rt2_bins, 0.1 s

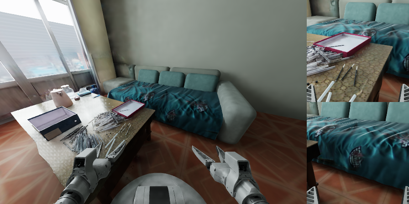R 333 -257 133, 93 0 -37, 0 -100 0, 119. L 344 245 156, 94 -3 -34, -3 -100 1, 119. Base. Camera 37 23 593, 87 0 -49, 0 -100 -1

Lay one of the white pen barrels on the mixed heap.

0 128 128 128 128 128 128 2 128 128 128 128 128 128 2 132 127 127
